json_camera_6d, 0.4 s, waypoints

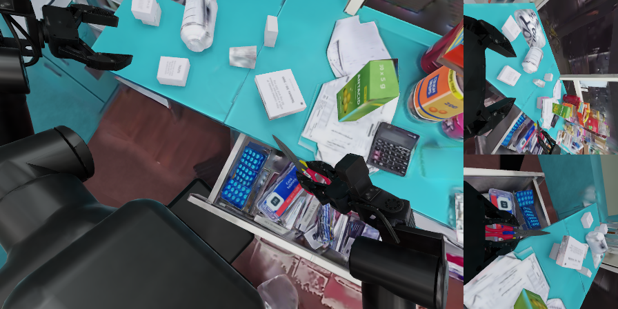R 207 46 627, -39 -30 87, 76 -64 12, 34. L -242 -271 535, 75 -20 64, 39 90 -18, 103. Camera 668, 0 -19 -98
{"right": {"position": [0.207, 0.046, 0.627], "rotation": [-0.519, -0.710, -0.476, 0.760, -0.638, 0.123], "gripper": 0.034}, "left": {"position": [-0.242, -0.271, 0.535], "rotation": [0.541, -0.378, -0.752, 0.388, 0.905, -0.176], "gripper": 0.103}}

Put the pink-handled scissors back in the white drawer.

{"right": {"position": [0.230, 0.143, 0.614], "rotation": [-0.210, -0.776, -0.595, 0.947, -0.312, 0.072], "gripper": 0.000}, "left": {"position": [-0.242, -0.271, 0.535], "rotation": [0.541, -0.378, -0.752, 0.388, 0.905, -0.176], "gripper": 0.103}}
